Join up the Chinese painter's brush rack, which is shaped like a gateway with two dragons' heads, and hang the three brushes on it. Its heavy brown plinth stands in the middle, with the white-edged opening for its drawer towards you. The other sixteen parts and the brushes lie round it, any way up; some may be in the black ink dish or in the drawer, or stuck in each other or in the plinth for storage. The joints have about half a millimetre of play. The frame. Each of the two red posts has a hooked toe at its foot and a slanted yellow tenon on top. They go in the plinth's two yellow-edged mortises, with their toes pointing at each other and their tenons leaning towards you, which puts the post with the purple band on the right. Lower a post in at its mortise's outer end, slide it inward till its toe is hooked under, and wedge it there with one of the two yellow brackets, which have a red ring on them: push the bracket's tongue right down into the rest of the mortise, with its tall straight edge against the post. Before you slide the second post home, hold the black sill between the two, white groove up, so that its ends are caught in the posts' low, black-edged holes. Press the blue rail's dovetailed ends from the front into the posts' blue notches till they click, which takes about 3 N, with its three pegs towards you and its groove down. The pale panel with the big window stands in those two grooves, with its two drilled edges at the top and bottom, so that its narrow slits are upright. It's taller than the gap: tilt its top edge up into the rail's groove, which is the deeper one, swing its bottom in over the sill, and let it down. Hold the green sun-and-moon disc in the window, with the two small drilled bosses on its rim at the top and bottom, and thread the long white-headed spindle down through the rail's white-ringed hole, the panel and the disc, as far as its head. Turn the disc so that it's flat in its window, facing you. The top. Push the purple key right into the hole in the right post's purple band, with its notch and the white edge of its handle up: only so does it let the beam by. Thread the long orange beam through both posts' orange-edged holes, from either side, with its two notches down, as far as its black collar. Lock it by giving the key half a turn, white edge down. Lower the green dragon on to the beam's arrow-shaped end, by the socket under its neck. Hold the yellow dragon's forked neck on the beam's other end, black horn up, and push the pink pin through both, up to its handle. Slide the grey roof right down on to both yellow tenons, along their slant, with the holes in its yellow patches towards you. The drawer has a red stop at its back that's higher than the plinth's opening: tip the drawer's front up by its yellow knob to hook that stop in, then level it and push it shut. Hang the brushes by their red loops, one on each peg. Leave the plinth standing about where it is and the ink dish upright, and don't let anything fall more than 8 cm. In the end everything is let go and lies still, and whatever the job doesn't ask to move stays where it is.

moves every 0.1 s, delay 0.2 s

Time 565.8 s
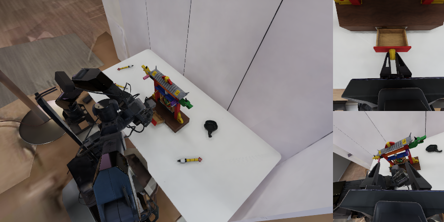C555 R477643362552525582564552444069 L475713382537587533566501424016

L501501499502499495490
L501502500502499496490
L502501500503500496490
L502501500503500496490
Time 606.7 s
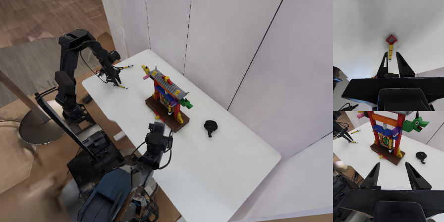C555 R496674348518540590598501479069 L420723458528596491539497592025

L499502498500500501475
L499501498500500501487
L499501499500500501493
L499501499500500501493
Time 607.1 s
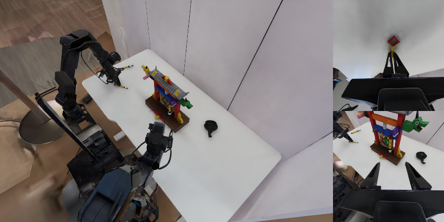C555 R496674348518540590598501479069 L420724458528596491538497592008

L499501499500500501493
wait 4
L501488500
L502475501502500500493
L508472497508505500493
L516475494513509499493
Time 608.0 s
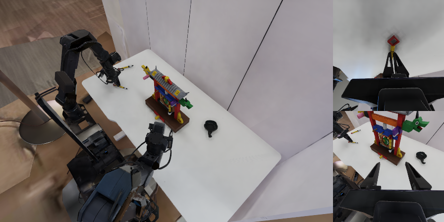C555 R496674348518540590598501479069 L419722456524596489538501592008

L519482486514512500493
L518486482514513501493
L518486482515513500493
L519487483515514500493
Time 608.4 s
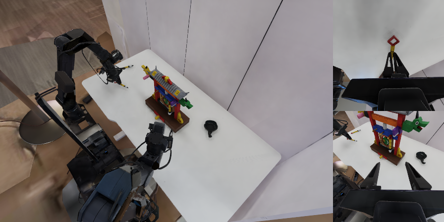C555 R496674348518540590598501479069 L424715453522597505551485585008

L518488482515514501493
L519489482514514501493
L519489482514514501493
L519489483514514500493
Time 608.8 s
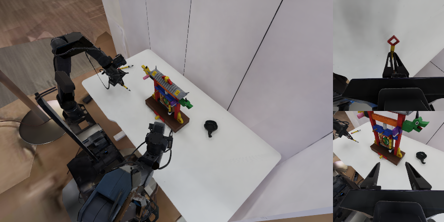C555 R496674348518540590598501479069 L430712446521596521565471570008

L519489481514514500493
L519490481514513501493
L519491481514514501493
L519492482514514502493
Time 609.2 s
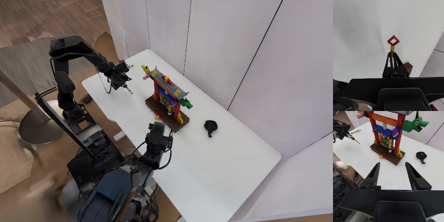C555 R496674348518540590598501479069 L437708440523590536576460551008

L519492482514514502493
L520492481514514501493
L520492481514513501493
L519493481513513502493
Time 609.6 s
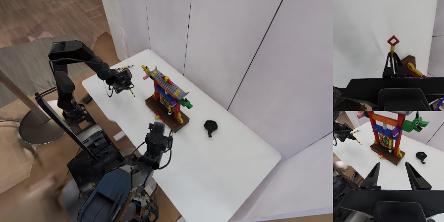C555 R496674348518540590598501479069 L444705434528582550585454528008

L520493482513514502493
L521492482514514501493
L521492482514513501493
L520493481513513502493
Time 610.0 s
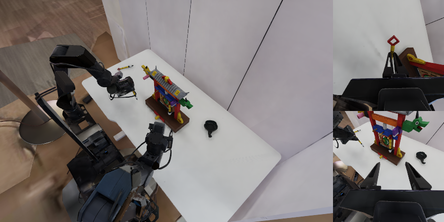C555 R496674348518540590598501479069 L450703428534572560589455503008

L520493482513513502493
L521492482513513501493
L520493482514513501493
L519494482514513502493
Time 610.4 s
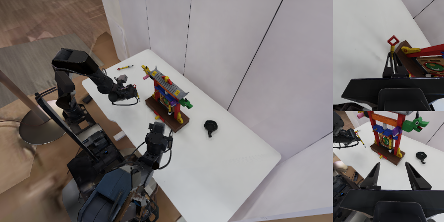C555 R496674348518540590598501479069 L457700421543561567589460479008

L518495482513512502493
L518495483513512502493
L519494484514512502493
L519494484514512502493
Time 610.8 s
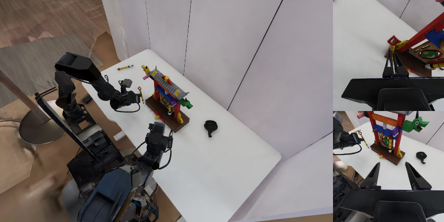C555 R496674348518540590598501479069 L464697415553548570585470457008

L519495484513513502493
L519495484513513502493
L512497491507507500493
L511498492506506500493
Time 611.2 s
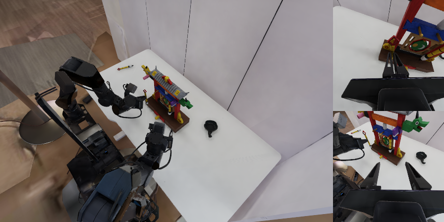C555 R496674348518540590598501479069 L472695409563537568576484437008

L512497493507507501493
L513497491507507501493
L509498494505505501493
L509497496503504500493
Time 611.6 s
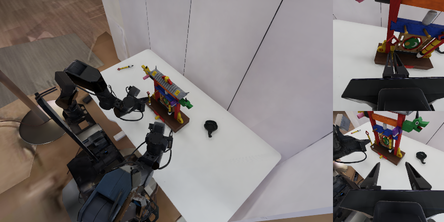C555 R496674348518540590598501479069 L475694406568531566571492431008

L510497498503504499493
L510497499503504499493
L510497500503503500493
L510496500503503500493
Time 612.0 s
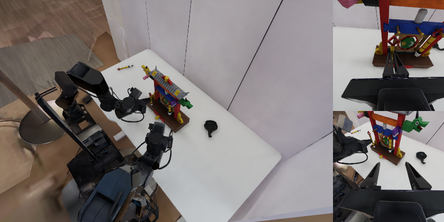C555 R496674348518540590598501479069 L478694404571528564568496427008

L509496500502503499493
L506497501
L504498501
L503497501
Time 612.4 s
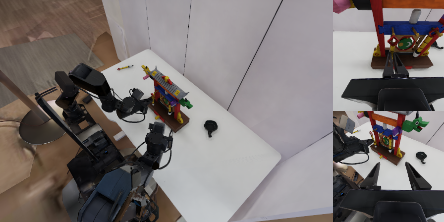C555 R496674348518540590598501479069 L480693404573526563566499425008

L503497501
L503497501
L502498501
L501498500
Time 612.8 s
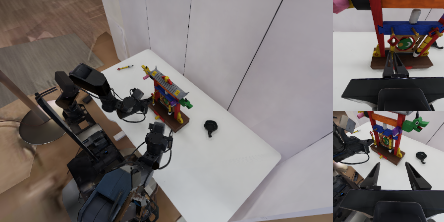C555 R496674348518540590598501479069 L480693404573526563565499424008

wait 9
L502498502
L503496503500501501493
L505498506
L506498508
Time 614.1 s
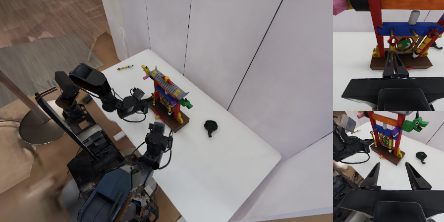C555 R496674348518540590598501479069 L481693404574527562565500424008

L506500508
L506501507
L504502505
L504502505
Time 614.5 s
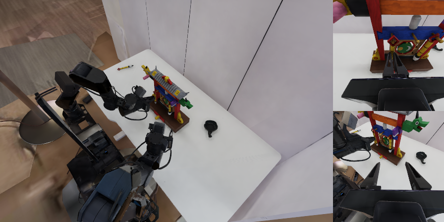C555 R496674348518540590598501479069 L484692407574526562564499424008

L504503505
L503503504
L502504503
L503504503
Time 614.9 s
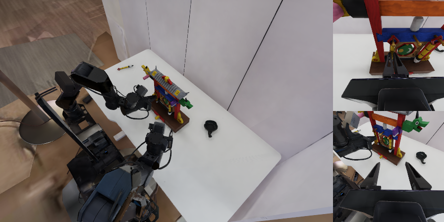C555 R496674348518540590598501479069 L485692408574526562565499424008

L502503503
L501502502
hold
hold
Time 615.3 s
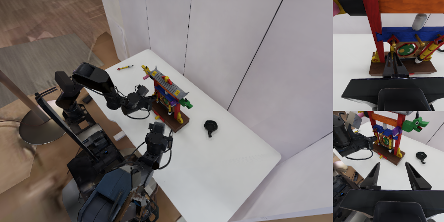C555 R496674348518540590598501479069 L486693409574526562565499424008

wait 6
L499500500500500500516
L499500500500500500516
L499500500500500500512
hold
hold
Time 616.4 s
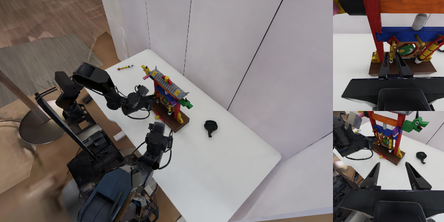C555 R496674348518540590598501479069 L486693409574526562565499424022

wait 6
L489496491
L479492481
L484492483
L488495494496497498500
L486499507493492496500
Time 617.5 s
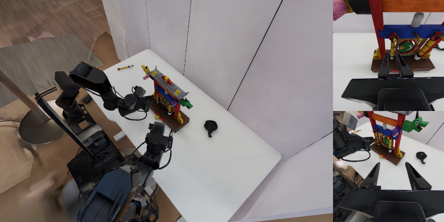C555 R496674348518540590598501479069 L481691404574526561564499423022

L482501515491490495506
L482501521489488494506
L481502525489486494500
L482502525489486494500
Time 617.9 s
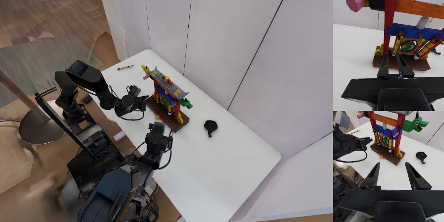C555 R496674348518540590598501479069 L475692409568530567573485433027

L484502524488486493500
L485501524488486493500
L485501524488487493500
L485501524488487493500
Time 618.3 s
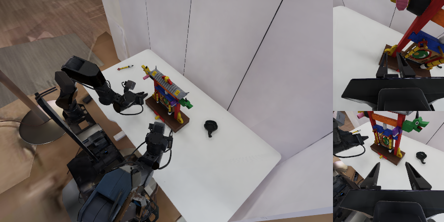C555 R496674348518540590598501479069 L468694418557537574582468453027

L485501525488487493500
L486502525488487494500
L486502525488486493500
L486502525488486493500
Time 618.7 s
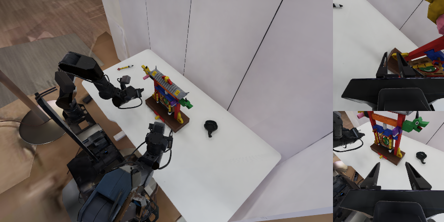C555 R496674348518540590598501479069 L462696427547544576585454475027

L486502525488487493500
L486501525488486493500
L486501525488486492500
L487502525488486492500
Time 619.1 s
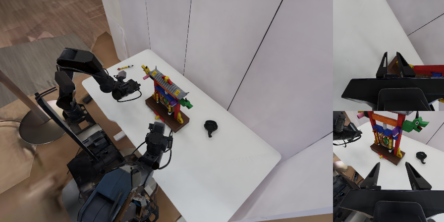C555 R496674348518540590598501479069 L455698437537554576583444500027

L486502526487486493500
L486502526487486493500
L486501527488486492500
L486502526489486492500
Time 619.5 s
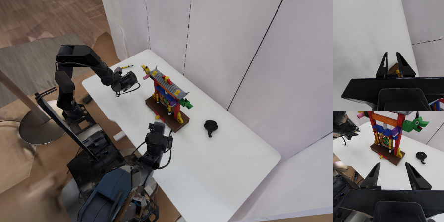C555 R496674348518540590598501479069 L450700446529564571575438525027

L486502526488486493500
L486502526488486493500
L486502527488486493500
L486504527488486493500
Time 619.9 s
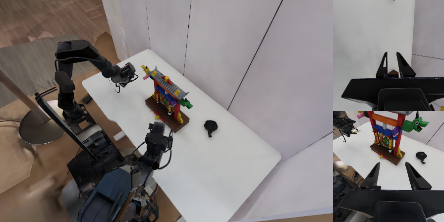C555 R496674348518540590598501479069 L444702455523573564562438548027

L486504527488485493500
L486504527488485493500
L486505527488486493500
L486505527488486493500
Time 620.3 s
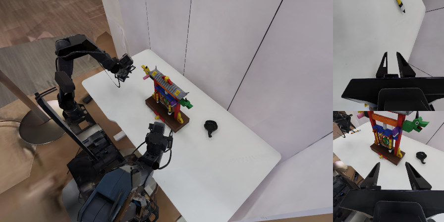C555 R496674348518540590598501479069 L439703464519581555545443569027

L485506527488485493500
L486506527488485493500
L486506527488485493500
L486506527488486493500
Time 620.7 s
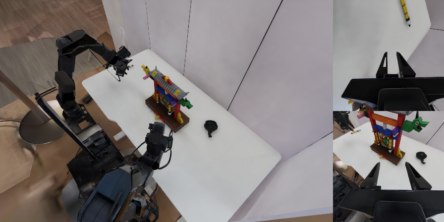C555 R496674348518540590598501479069 L433706473518588544525453585027

L486506527488486493500
L486506528487485493500
L486506528487485494500
L486507528488486494500
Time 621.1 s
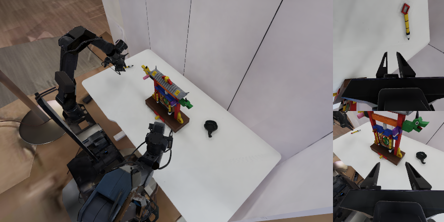C555 R496674348518540590598501479069 L428708483520593531504467594027

L486508528488486493500
L487508527488486493500
L491505519493491496500
L493505516494492497500
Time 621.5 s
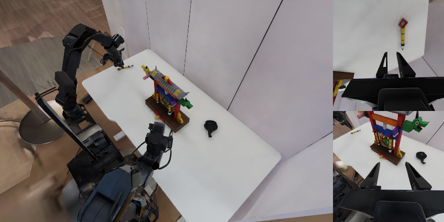C555 R496674348518540590598501479069 L423711492524595519484485598027

L495505513493492496500
L494505516494492496500
L493505512495494497500
L496505509496496497500
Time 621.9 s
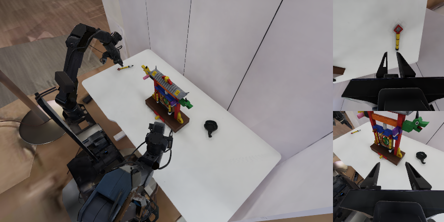C555 R496674348518540590598501479069 L421713498527595513474494596027

L498504508497496498500
L498505507497496498500
L498505507497496498500
L498505507497496498500
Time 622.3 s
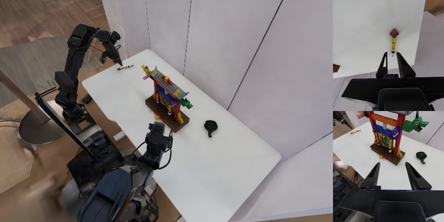C555 R496674348518540590598501479069 L419714500529595511469499595027

L498505507497496498500
L499503504498498499500
L499501502
hold
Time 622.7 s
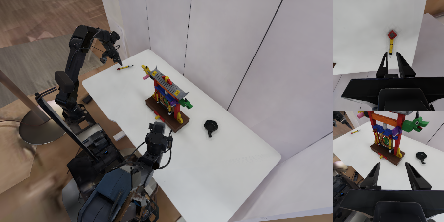C555 R496674348518540590598501479069 L419716502530595509465502594027

hold
hold
hold
hold
